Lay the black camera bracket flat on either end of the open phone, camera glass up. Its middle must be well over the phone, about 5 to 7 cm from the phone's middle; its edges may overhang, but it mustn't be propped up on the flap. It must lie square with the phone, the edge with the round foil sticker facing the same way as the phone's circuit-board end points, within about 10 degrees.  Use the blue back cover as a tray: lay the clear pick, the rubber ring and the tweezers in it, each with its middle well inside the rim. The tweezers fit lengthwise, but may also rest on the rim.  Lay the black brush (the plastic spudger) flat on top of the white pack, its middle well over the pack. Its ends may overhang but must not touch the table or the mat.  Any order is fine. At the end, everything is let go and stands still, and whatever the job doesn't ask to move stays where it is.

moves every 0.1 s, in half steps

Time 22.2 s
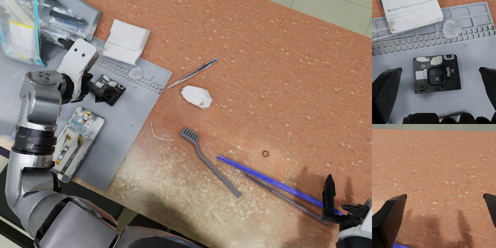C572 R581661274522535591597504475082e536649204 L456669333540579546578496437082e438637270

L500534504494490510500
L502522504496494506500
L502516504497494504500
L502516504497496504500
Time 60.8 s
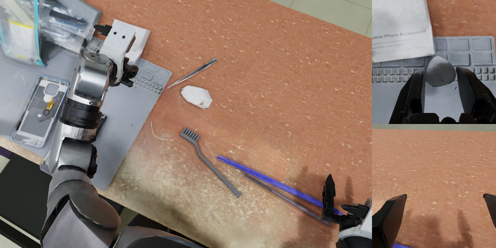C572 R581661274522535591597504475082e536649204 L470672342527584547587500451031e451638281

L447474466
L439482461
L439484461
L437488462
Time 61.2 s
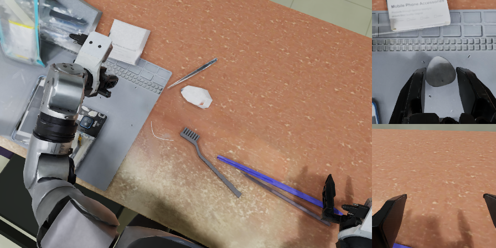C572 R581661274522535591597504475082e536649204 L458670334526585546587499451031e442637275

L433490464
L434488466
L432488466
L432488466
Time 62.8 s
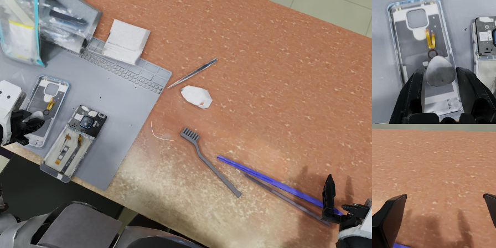C572 R581661274522535591597504475082e536649204 L421673313529582549587498450031e428631250

L475520481
L481518485
L485518487
L485522487
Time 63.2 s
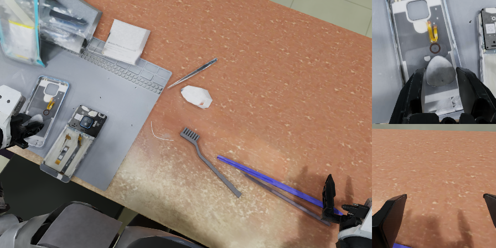C572 R581661274522535591597504475082e536649204 L420676312530582549587498450031e428632251

L484522486
L484522486
L482520486
L485514487
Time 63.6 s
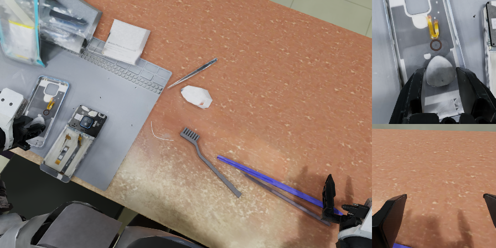C572 R581661274522535591597504475082e536649204 L419679312530582549587498450031e429633251

L484510486
L487506487
L487504487
L487504487
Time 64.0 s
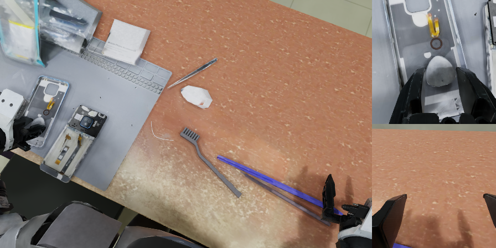C572 R581661274522535591597504475082e536649204 L419679311530582548587498450031e429633251

L488504488
L489502492
L491500495
L494500496
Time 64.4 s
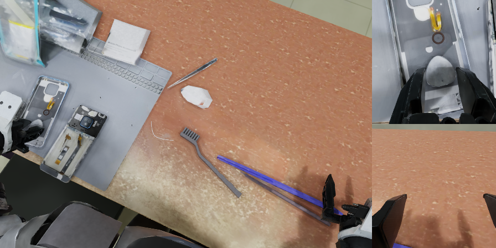C572 R581661274522535591597504475082e536649204 L418680310528583548587499451031e429633250

L496502497
hold
hold
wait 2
L500500500500500500514
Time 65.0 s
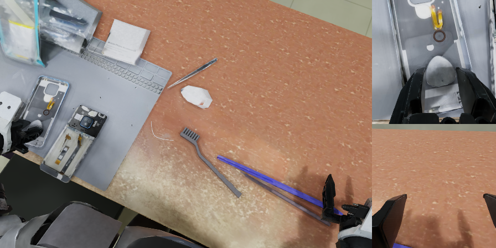C572 R581661274522535591597504475082e536649204 L418680310528583548587499451033e429633250

L500500500500500500507
hold
hold
hold
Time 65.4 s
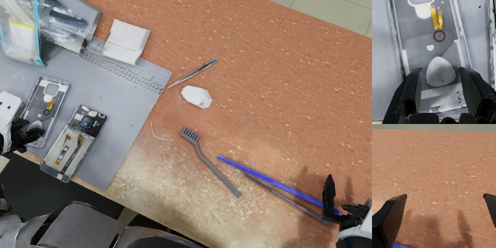C572 R581661274522535591597504475082e536649204 L418680310528583548587499451038e429633250

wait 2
L502482499
L505464497500504500500
L528446497502514499500
L547438499504524496500
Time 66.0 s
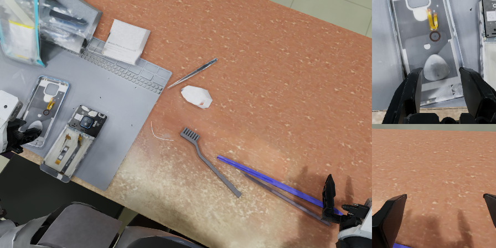C572 R581661274522535591597504475082e536649204 L419675309529584546586499448038e428631248

L565448497504534496500
L575460494505540497500
L582474491505546497487
L585486487503546496487
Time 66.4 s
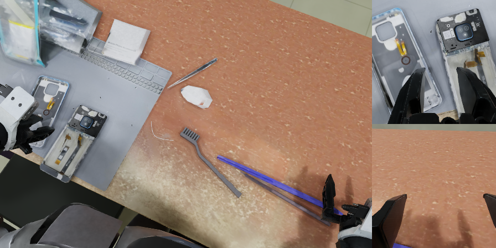C572 R581661274522535591597504475082e536649204 L431668307540582540572499430029e427629246

L586494484502548495493
L588498484502546495500
L587498482502546495500
L587498482503548496500
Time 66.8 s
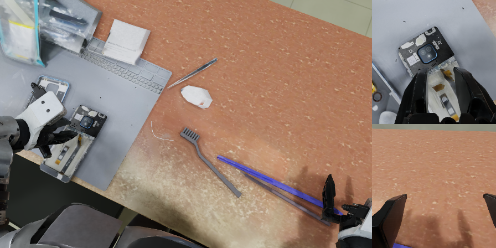C572 R581661274522535591597504475082e536649204 L445668304551581529551498414025e427629246

L587498482502548495500
L585496483503548496500
L585498483503548496500
L584498481503548496500
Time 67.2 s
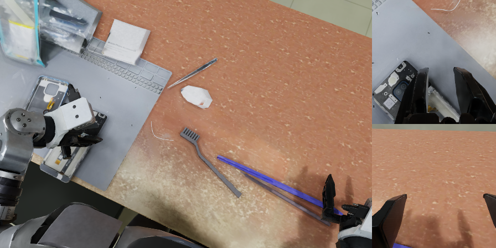C572 R581661274522535591597504475082e536649204 L459668302559580514526499403025e427630250

L583498479500548496500e498492537
L582500477500548496500e499490543
L587500477499546494500
L587498477499546494500
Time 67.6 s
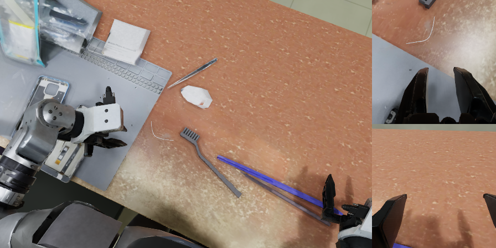C572 R581661274522535591597504475082e536649204 L473668299562579498498499400025e428629257

L584498476497546495500
L581500474496546497500
L578504473496546497500
L575506472496546497500
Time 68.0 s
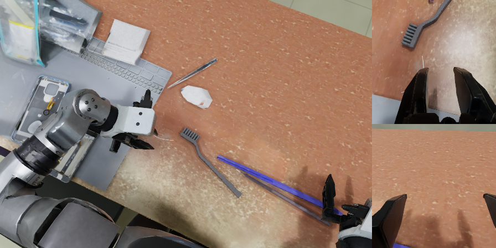C572 R581661274522535591597504475082e536649204 L488667296562576481471500404025e432631267

L574506473495546498500
L572506474496546500500e545502565
L572508474496546500500e553500563
L567510474494544501500
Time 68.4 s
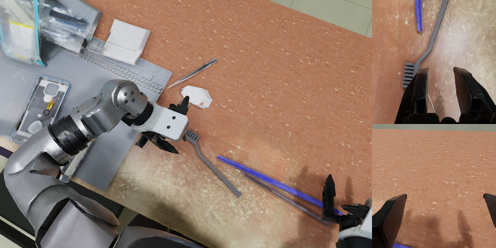C572 R581661274522535591597504475082e536649204 L501667293555575465446500416025e440632278

L548508479494530501500
L536514482496524502500
L532514489500522500500
L537512493501522497500e536494529
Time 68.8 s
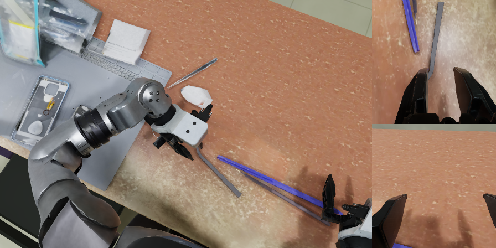C572 R581661274522535591597504475082e536649204 L508670290549575455434498425025e448634283

L530510494502520499500e529488528
L521506492499514498500
L515506495499510498500
L514506497498506496500
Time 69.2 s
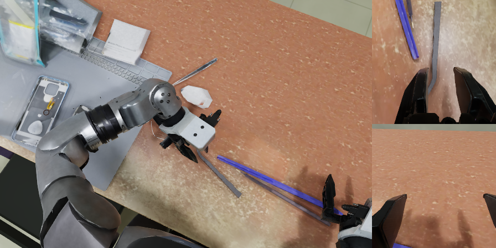C572 R581661274522535591597504475082e536649204 L510673289545574451429497429025e451634285

L516506501501506497500
L514508502503506496500
L515506504503506496500e512490514
L515504504503506496500e512488514
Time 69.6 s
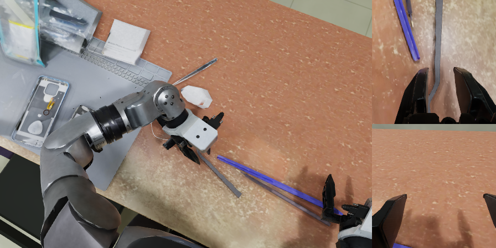C572 R581661274522535591597504475082e536649204 L511675289544575450428497431025e453634286

L512498501501506497500
L509496500
L510490502
L511490504
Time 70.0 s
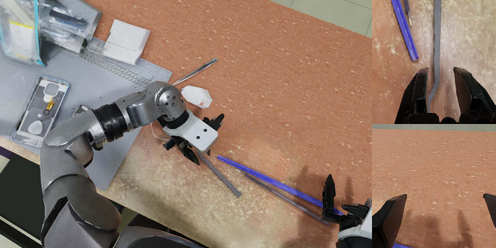C572 R581661274522535591597504475082e536649204 L511676289543575449427496432025e453633287

L513488503
L513488503
L507492501
L504496500
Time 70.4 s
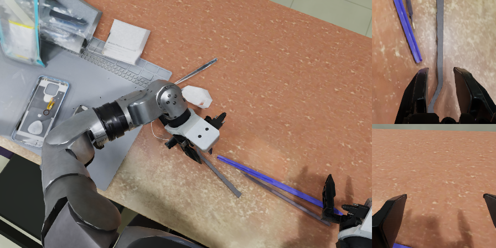C572 R581661274522535591597504475082e536649204 L512675289544574450427497432025e454633287

L503496501
L503498501
hold
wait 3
L499516498
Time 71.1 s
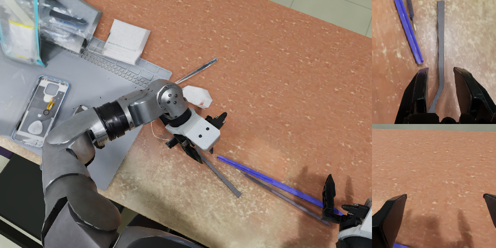C572 R581661274522535591597504475082e536649204 L513675289544574449426498432025e454633287

L500532496500504500500
L498536496
L495532498
L494522501
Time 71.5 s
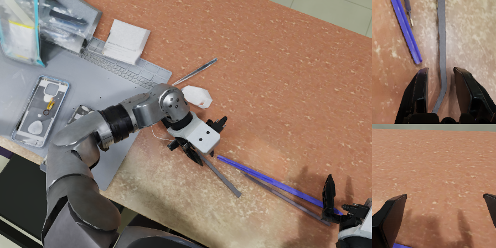C572 R581661274522535591597504475082e536649204 L513679289544574449425498434025e456635287

L496518500
L495512498
L496508497
L495504498501500502475
